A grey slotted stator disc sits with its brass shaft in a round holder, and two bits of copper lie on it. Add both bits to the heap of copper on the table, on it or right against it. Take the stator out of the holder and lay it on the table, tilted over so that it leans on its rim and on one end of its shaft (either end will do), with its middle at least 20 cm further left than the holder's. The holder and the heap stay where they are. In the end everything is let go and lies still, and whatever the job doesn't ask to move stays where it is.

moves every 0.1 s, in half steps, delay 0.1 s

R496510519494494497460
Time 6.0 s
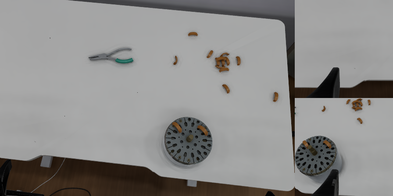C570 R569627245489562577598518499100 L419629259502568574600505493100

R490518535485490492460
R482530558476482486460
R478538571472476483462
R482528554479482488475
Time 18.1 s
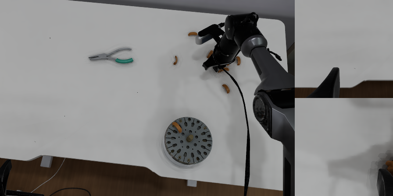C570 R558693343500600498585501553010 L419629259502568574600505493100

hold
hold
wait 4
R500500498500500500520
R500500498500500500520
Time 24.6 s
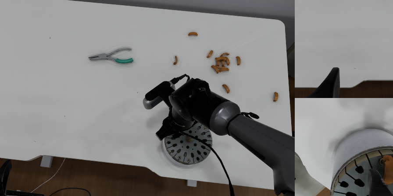C570 R521670287501600499579500561028 L419629259502568574600505493100

R498512502
R498510502
R498508502
R500504502
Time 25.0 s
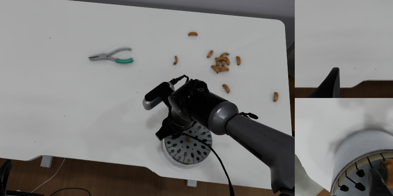C570 R521671287501600499578500562028 L419629259502568574600505493100

hold
hold
hold
R500500502500500500471
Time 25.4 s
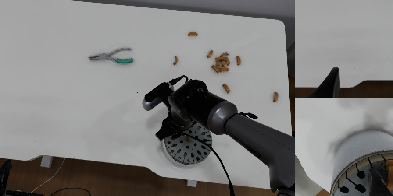C570 R521672287501600499578500563028 L419629259502568574600505493100

R500500502500500500471
R500500502500500500485
R500500500500500500491
R500500500500500500491
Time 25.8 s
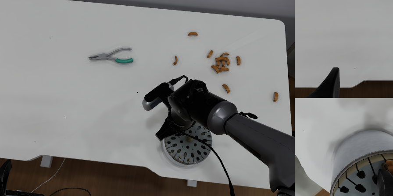C570 R521671288501600499578500563010 L419629259502568574600505493100

R500500500500500500491
R505474508500504500491
R509446513500506502491
R526446533502512502491
R544454554502518502491
R553468565502522502491
R539476546502516502491
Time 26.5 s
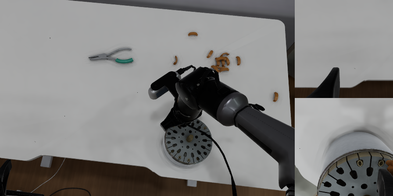C570 R527665296501600501583499555010 L419629259502568574600505493100

R539492544500516502491
R544502550500518502491
R551506561500522502491
R539502546500516502491
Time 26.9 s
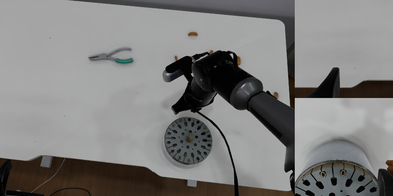C570 R534665304501600502587498549010 L419629259502568574600505493100

R537508546500516502491
R542512550500518502491
R551518561500522502491
R537512544500518502491
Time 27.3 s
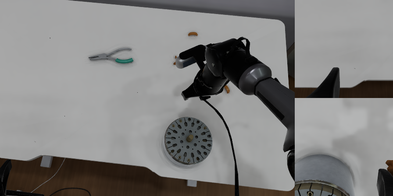C570 R541668312501600502591498540010 L419629259502568574600505493100

R537512546500518504491
R540512552500518504491
R549516563500522504491
R537512544500516502491
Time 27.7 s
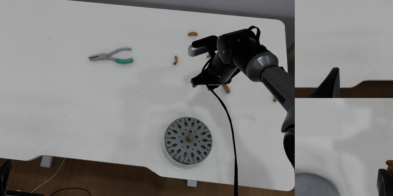C570 R549672322501600503595498530010 L419629259502568574600505493100

R537512542500518502491
R540514550500520504491
R549516561500524504491
R539510544500518504491
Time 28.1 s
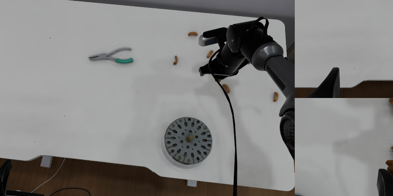C570 R555675330501600504597498524010 L419629259502568574600505493100

R537512542500518502491
R540514550500520504491
R547516561502524504491
R539510542500520504491
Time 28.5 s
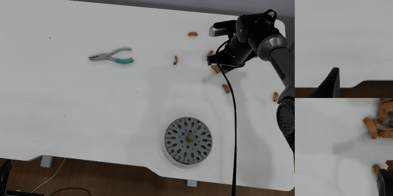C570 R562679338501600505599498515010 L419629259502568574600505493100

R537516540500522504491
R533520541500520504491
R533524543500522504491
R530520533500518502491
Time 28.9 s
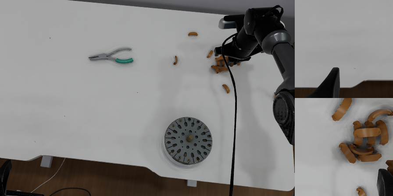C570 R568684345501600505600499506010 L419629259502568574600505493100

R518520520500516502491
R509520511500512504491
R503518508500510504491
R503514508500508502491
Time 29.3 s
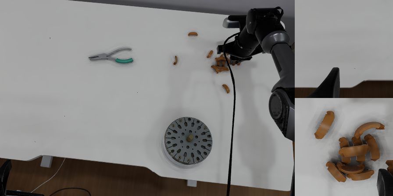C570 R571689347501600504600499501010 L419629259502568574600505493100

R503510508502508502491
R503508510504506504491
R501508510504506504491
R503510508502506504491
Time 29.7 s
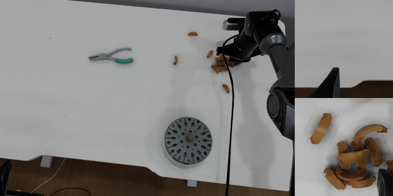C570 R571691348501600504600499499010 L419629259502568574600505493100

R502510504502506502491
R501502506502506502491
R501496506502506502491
R500494504502506504491
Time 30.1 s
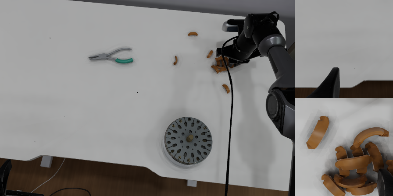C570 R571694347501600504600499499010 L419629259502568574600505493100

R498492504502506504491
R501492506
R500492504
R500492504
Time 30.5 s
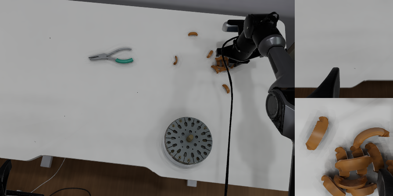C570 R571694348501600504600499497010 L419629259502568574600505493100

R500492504
R498492504
R498494504
R500494504
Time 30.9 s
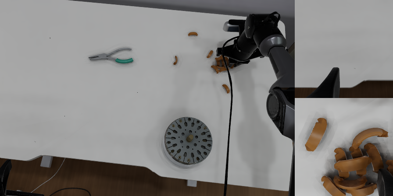C570 R571694348500600504600500496010 L419629259502568574600505493100

R500494504
R500494504
R500496502
hold
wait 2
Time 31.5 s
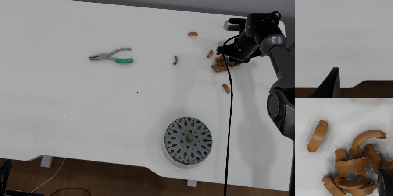C570 R571693348500600505600500496010 L419629259502568574600505493100

hold
R500500498500498500523
R500502498500498500523
R500502498498500500517
R500504498
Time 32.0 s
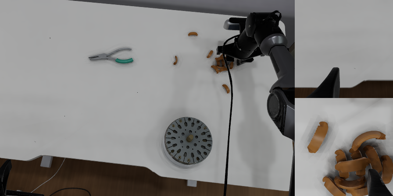C570 R571692349500600506600500496031 L419629259502568574600505493100

R500504496
R500504496
R500506496
R497480492498498498500
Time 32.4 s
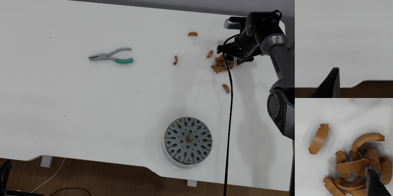C570 R571692349500600506600500496031 L419629259502568574600505493100

R495452490498494498500
R478430464500486500500
R459418438502476500500
R450432425502474500500
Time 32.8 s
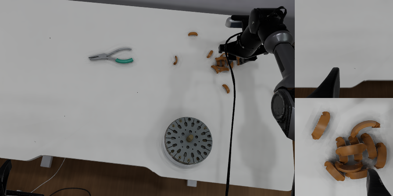C570 R570683343500600503600500500031 L419629259502568574600505493100

R442448430504474500500
R443458434504476500500
R461474458502482500500
R463472458504482500500
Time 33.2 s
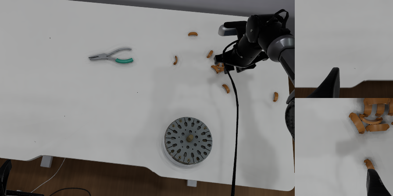C570 R562676332499600504599500512031 L419629259502568574600505493100

R460470450504482500500
R453464437502478500500
R463474458502482500500
R463474456504482500500
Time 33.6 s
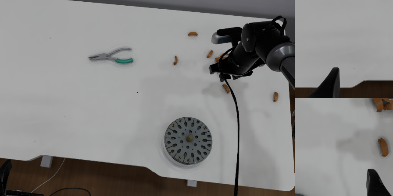C570 R557671324499600503598500520031 L419629259502568574600505493100

R460472448504482500500
R455466435502480500500
R448462431502476500500
R448462431502476500500
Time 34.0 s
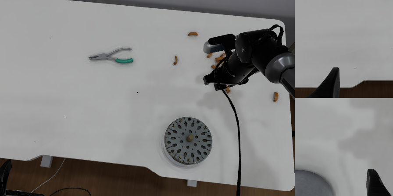C570 R551666314498600504596501528031 L419629259502568574600505493100

R452464429502476500500
R452468427502476500500
R452470425502476500500
R452474425502476500500
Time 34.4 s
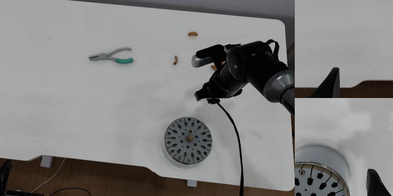C570 R543660303497600504592501539031 L419629259502568574600505493100

R453482423502478498500
R453490423502480498500
R458496430502482498500
R470498449502484498500
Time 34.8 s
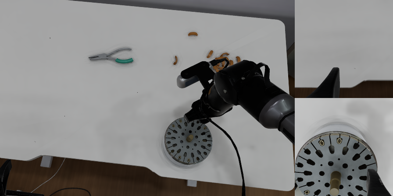C570 R535657291497600503587501550031 L419629259502568574600505493100

R476502460502486500500
R480506466504488500500
R482508468504490500500
R483506474504492500500
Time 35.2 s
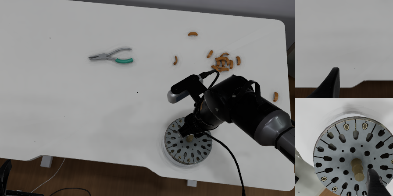C570 R532658284496600503584501555031 L419629259502568574600505493100

R488504479504492498500
R490504483504494498500
R490504483504494498500
R490504483502494500500
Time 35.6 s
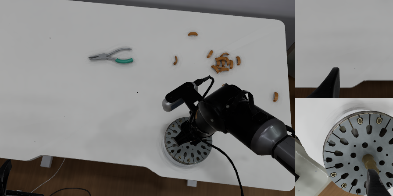C570 R530658281497600503582501557031 L419629259502568574600505493100

R490504485502492500500
R495504489502494500500
R495502492
R497502494
